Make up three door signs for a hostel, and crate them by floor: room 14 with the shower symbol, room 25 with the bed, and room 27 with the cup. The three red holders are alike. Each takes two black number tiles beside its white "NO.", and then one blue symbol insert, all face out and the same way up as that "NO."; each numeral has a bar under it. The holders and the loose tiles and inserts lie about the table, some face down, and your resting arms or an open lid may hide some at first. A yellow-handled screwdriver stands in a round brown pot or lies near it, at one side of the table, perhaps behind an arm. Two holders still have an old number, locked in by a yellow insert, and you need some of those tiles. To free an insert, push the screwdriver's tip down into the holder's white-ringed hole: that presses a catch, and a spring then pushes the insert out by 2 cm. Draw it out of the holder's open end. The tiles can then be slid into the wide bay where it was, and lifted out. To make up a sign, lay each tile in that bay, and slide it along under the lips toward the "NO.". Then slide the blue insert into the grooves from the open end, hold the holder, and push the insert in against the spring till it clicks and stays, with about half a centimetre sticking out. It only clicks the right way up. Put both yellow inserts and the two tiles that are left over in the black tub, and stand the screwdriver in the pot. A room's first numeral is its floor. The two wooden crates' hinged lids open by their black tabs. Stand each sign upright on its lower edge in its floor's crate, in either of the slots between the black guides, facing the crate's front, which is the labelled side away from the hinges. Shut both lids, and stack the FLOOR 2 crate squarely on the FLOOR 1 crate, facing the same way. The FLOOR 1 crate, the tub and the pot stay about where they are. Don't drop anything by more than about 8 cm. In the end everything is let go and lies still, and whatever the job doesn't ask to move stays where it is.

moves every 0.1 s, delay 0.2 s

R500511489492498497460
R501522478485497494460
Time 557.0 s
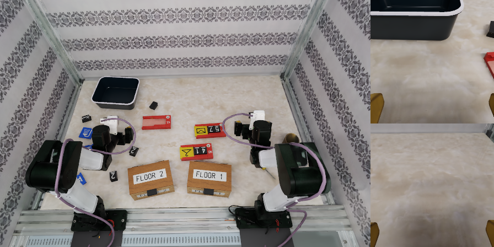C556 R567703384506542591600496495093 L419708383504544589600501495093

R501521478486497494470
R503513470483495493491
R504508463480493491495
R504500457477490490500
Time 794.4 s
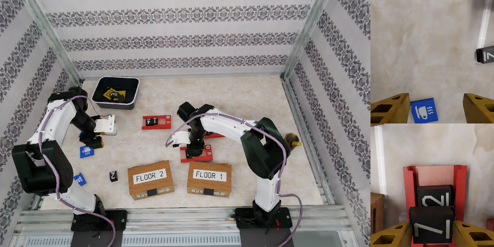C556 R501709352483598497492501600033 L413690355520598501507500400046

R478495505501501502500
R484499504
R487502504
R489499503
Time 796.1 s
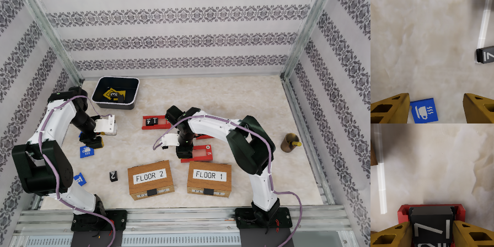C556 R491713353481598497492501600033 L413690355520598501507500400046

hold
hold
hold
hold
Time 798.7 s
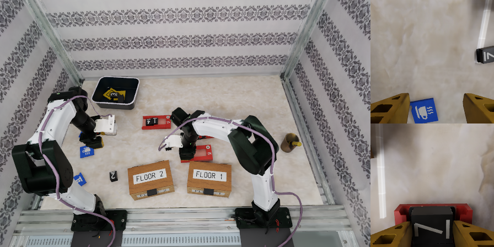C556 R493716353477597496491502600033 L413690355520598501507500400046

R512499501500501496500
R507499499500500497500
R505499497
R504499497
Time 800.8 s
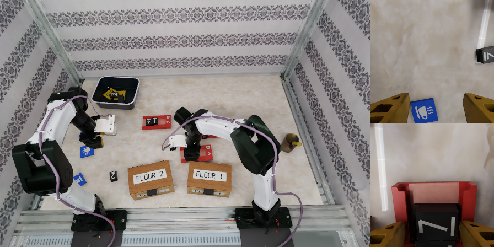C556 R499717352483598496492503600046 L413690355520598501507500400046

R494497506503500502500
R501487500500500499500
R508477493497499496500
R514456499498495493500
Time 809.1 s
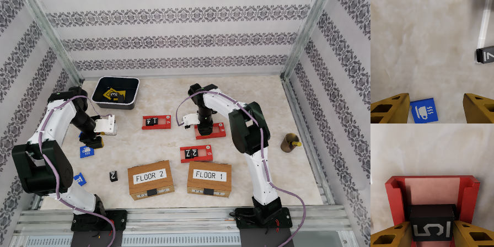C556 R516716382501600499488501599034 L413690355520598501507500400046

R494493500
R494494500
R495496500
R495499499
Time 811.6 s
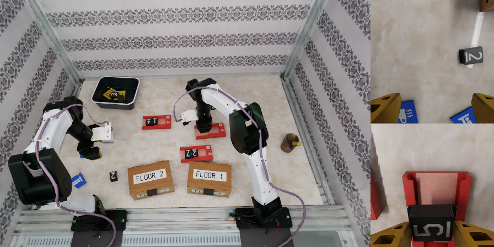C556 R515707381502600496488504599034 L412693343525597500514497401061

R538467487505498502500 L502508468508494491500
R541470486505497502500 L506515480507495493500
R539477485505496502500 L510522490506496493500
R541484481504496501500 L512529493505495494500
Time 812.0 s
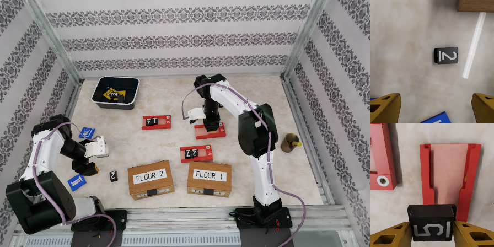C556 R525700377502600497488504599034 L411696331531595507524499403061

R542484482504496502500 L512525496505496495500
R541483485506496502500 L511518501505498497500
R540483485506496502500 L511513503504500498500
R540484483505496502500 L509508504503500498500
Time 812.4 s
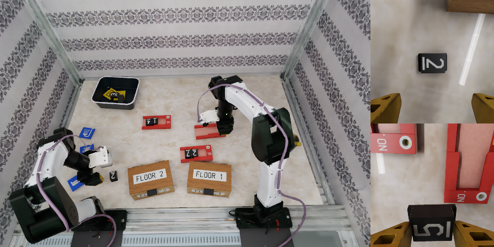C556 R538698370502600494488506599034 L414705327534594507526497404061

R541485482505495501500 L508504503503500498500
R540486481505495501500 L506501504503499498500
R527489486504495501500 L506500503502499498500
R524490488504496501500 L506500501502499497500
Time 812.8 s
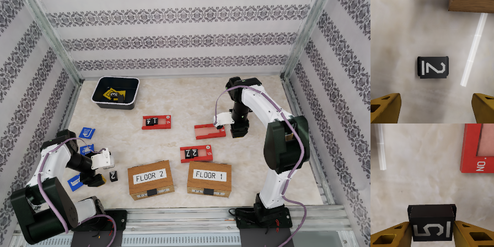C556 R551695365501600494487506599034 L414707327534594508526499403061

R523492488503497501500 L506500501502500497500
R524492485503499500500 L505500501
R524491486504499500500 L504499501
R519491487504499500500 L502499501
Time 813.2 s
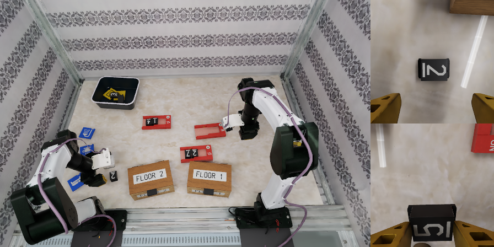C556 R557693363501600495487505599034 L415707327535593508526499404061

R515493488503498500500
R513494489
R511494489502499500500
R512494489
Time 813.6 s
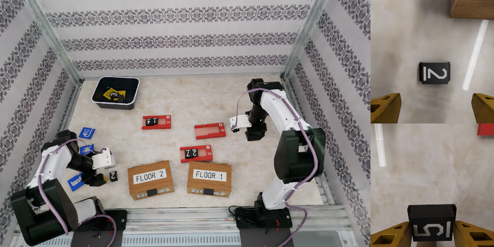C556 R562692361500600497488504599034 L416707328536593510526500404061

R512494489502500500500
R512494488502500500500
R509494488
R506495489
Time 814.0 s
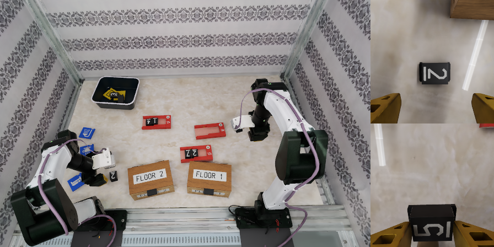C556 R565692360500600497489503599034 L416707328536593510526500404061

R504495490
R504496490
R504496490
R504496490
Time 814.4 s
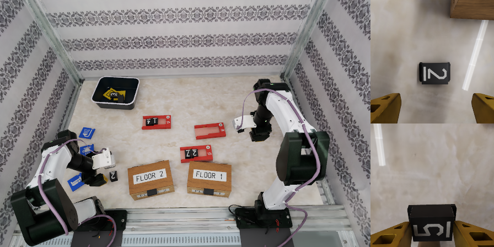C556 R566691360500600497489503599034 L416707328536593510526500404061

R503496493
R501497496
R501500498
R500501498
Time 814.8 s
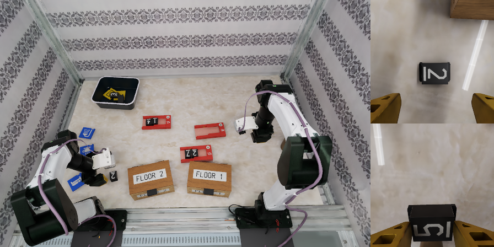C556 R566690358500600499488501599034 L416707328536593510526500404061

hold
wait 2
L500507506502499502500
L500513512504498502500
L503518512504498502500
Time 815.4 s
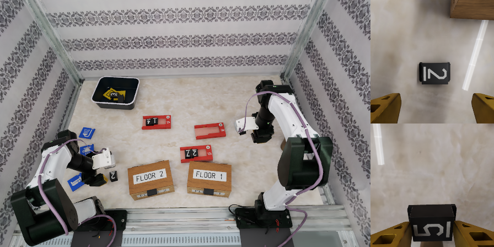C556 R567690358500600499488501599034 L416707328536593510526500404061

L504518510503499502500
L504517508
L503514507
L501509507501498501500
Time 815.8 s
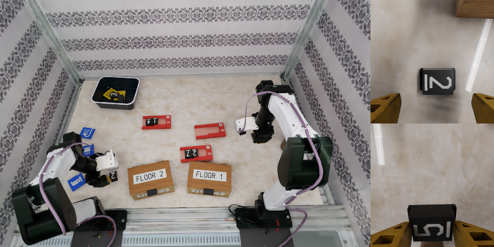C556 R567690357500600499488501599034 L418712329536593512526502403061

L501507505500499501500
L501507503
L503508500498500501500
L503509498
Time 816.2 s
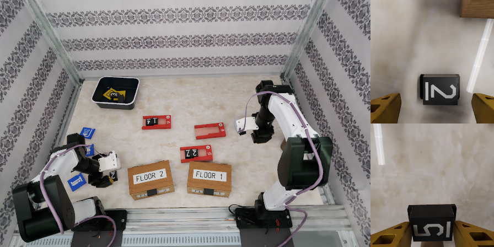C556 R567690357500600499488501599034 L419715330536593512526503403061

L503508499498500500500
L501506500
L500503502
L500501502
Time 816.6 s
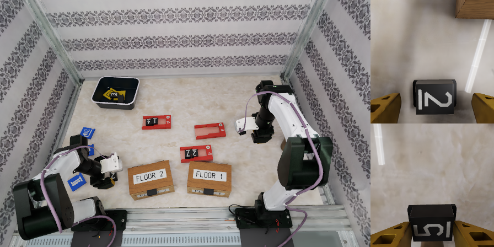C556 R567690357500600499488501599034 L420718328536593510525500403061

L500501502
L500501502
L500501502
hold
hold
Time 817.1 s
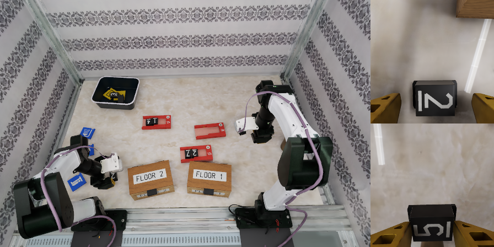C556 R567690357500600499488501599034 L420718329536593510525500403061

hold
hold
L499500500500500501466
L499500500500500501466
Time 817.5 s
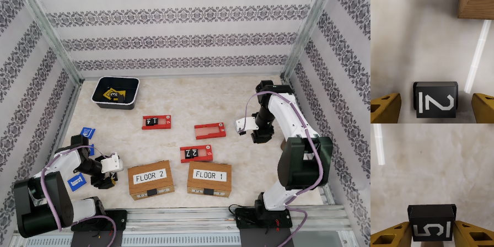C556 R567690357500600499488501599034 L420718329536593510526500403061

L499500500500500501481
L499500500500500501494
L499500500500500501494
L499500500500500501494
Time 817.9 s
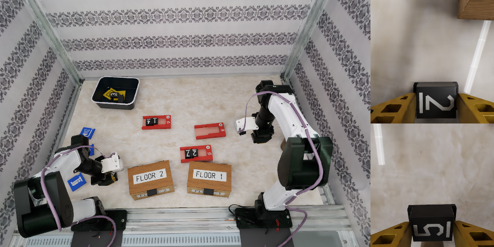C556 R567690357500600499488501599034 L420718329536593510526500403034

L500490492496500500504
L502479484492499499500
L503459487495498500500
L504441495501497502500
L512432507507496503500
L521433512508495502500
L530438515506496501500
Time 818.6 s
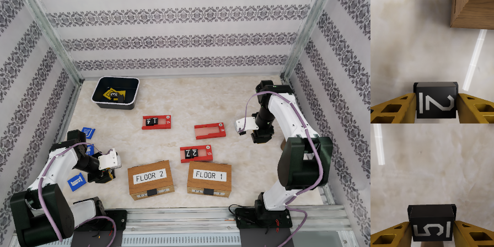C556 R567690357500600499488501599034 L421704330533593514527505404034

L533441517506496500500
L536442520506496500500
L537443522506496499500
L540448526504496498500
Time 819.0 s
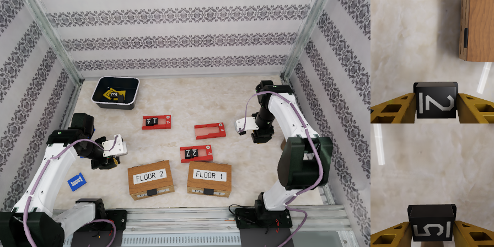C556 R567690357500600499488501599034 L431687336533592522523515404033

L542451529505496497500
L540461528504496497500
L536469526504496497500
L533475525504497497500
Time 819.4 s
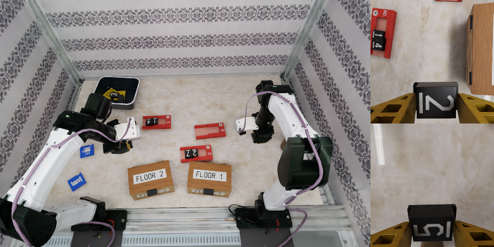C556 R567690357500600499488501599034 L446671344535590526521519404033

L525479521504497498500
L527481523505498497500
L531482525505499496500
L538482529506500495500
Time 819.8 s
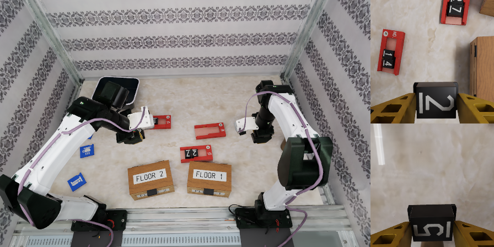C556 R567690357500600499488501599034 L457666350536590526521519404033

L533483527506500495500
L534487528507500495500
L536490530507500495500
L542493532507501494500
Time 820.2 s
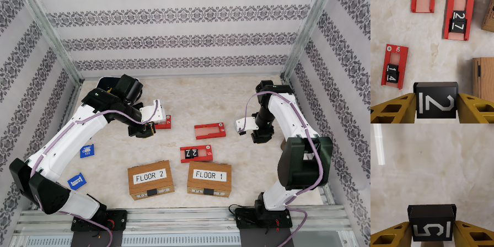C556 R567690357500600499488501599034 L466665354538589524519518404033

L536493529506500494500
L535497529506500494500
L536500529506500494500
L541505531505501493500
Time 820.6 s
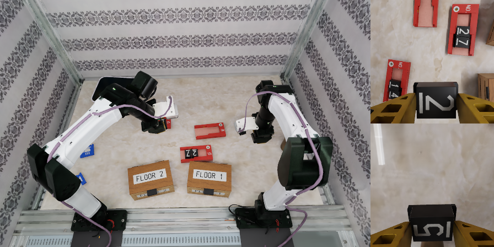C556 R567690357500600499488501599034 L477667360539589523518517403033

L533503526505501494500
L532506525504501494500
L534507525504501494500
L539512526503502493500
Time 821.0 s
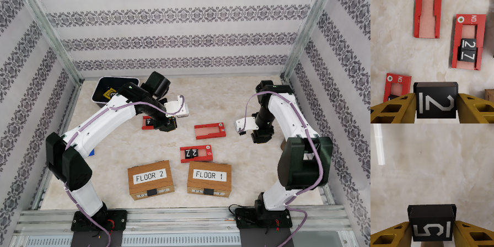C556 R567690357500600499488501599034 L485674365540589521516516403033

L533508522503502494500
L531511520501502494500
L533511521501502494500
L538516522500502494500
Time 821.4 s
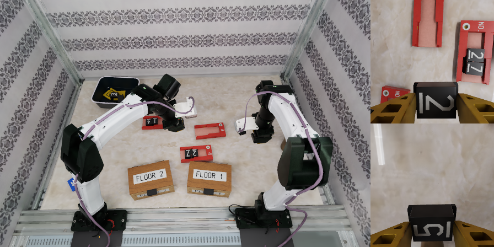C556 R567690357500600499488501599034 L492682369539590518515514402034

L531513517500502494500
L530516514498502495500
L529517515497502495500
L534523517496503496500
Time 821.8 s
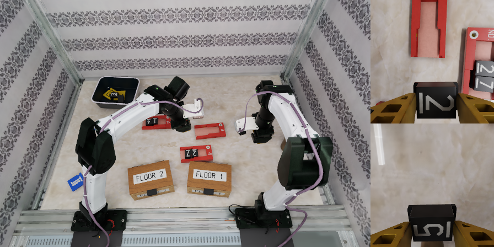C556 R567690357500600499488501599034 L498690373538591515514510402034

L527518512496503496500
L525519509496502497500
L522515508496502498500
L524514509496502498500
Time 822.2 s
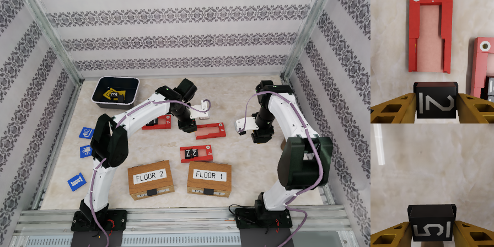C556 R567690357500600499488501599034 L505699377537592511513506401034

L520516507495502499500
L515516503494502499500
L510510500495502499500
L510506501496501498500
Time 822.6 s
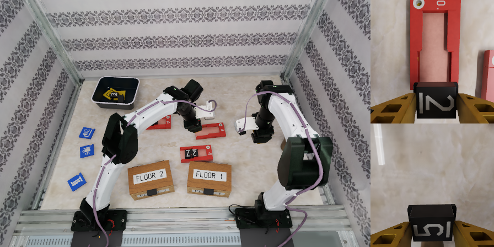C556 R567690357500600499488501599034 L510703380537592509512505401034

L511504502497501498500
L513504503497501498500
L513506503497502498500
L511508502497502498500
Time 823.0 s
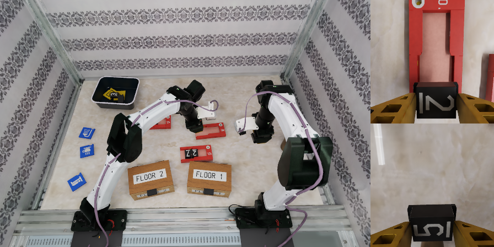C556 R567690357500600499488501599034 L512706382536593507512503401034

L510508501497502498500
L509506500497502498500
L508503500497502498500
L507501499497502498500
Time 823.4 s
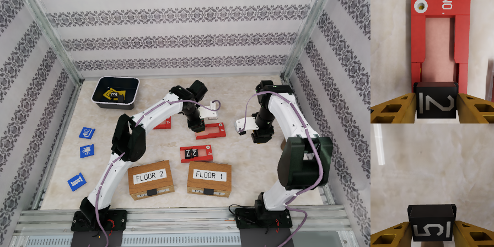C556 R567690357500600499488501599034 L513708383535593506512502401034

L506501498497501498500
L506501497498501498500
L505503497498502498500
L505502498498501498500
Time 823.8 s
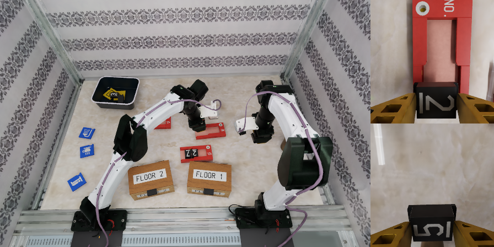C556 R567690357500600499488501599034 L514708383535593506511502401034

L504502499
L502500501
hold
L500498501
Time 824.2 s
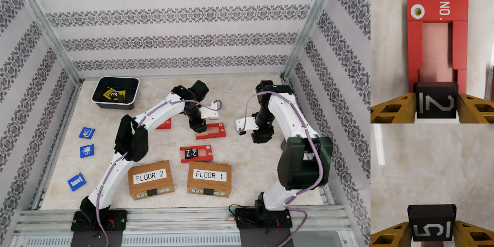C556 R567690357500600499488501599034 L515709382537593504510500401034

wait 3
L500504500
L501507500
L502510500
L502509500
L502512499
L503515499500501501500
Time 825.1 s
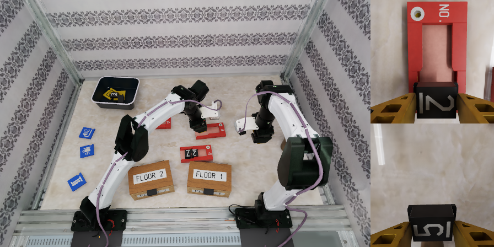C556 R567690357500600499488501599034 L515708382537593504510500401034

L503517498
L503514499
L503512500
L502510500
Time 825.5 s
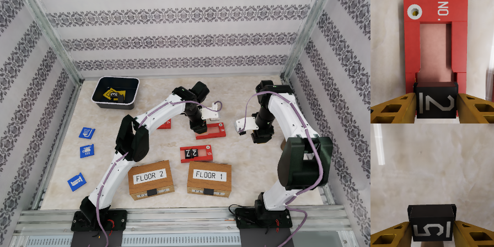C556 R567690357500600499488501599034 L516710382537593503510499400034

L501510500
L501510500
L501510500
L500509500
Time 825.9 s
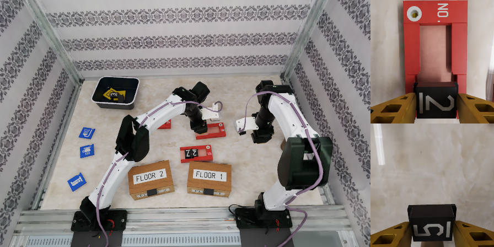C556 R567690357500600499488501599034 L516711382537593503510500400034

L500506500
L500503501
hold
hold
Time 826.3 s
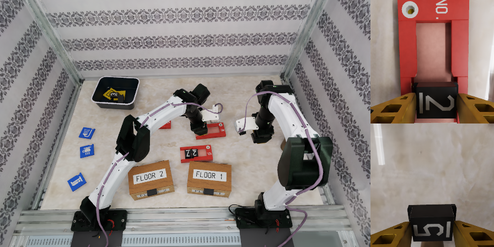C556 R567690357500600499488501599034 L516713381537593503510499400034

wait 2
L500502502
L500505502
L499506503
L497507504500499500500
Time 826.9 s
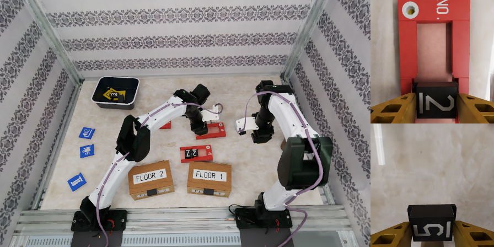C556 R567690357500600499488501599034 L517714382537593503510499400034

L496507503
L495506503
L496503503
L496501503
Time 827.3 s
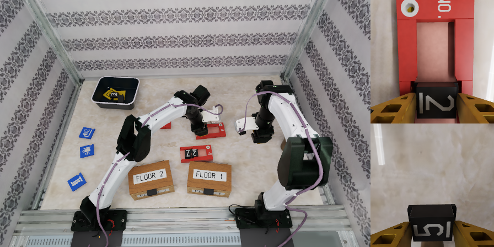C556 R567690357500600499488501599034 L517715382537593503510499400034

L496501503
L496501503
L497499503
L498499501
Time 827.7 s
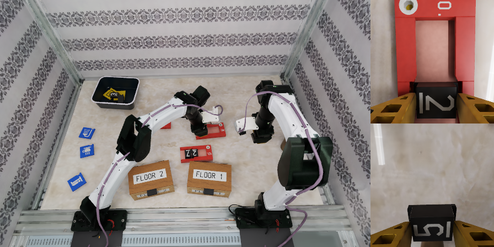C556 R567690357500600499488501599034 L517716382537593503510499400034

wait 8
L499499500500500500514
L499499500500500500513
L499499500500500500509
hold
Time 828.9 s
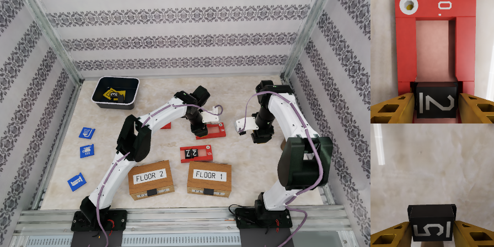C556 R567690357500600499488501599034 L517716382537593503509499400046

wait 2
L498489500
L498479499
L497464504504501498500
L498450509510501494500
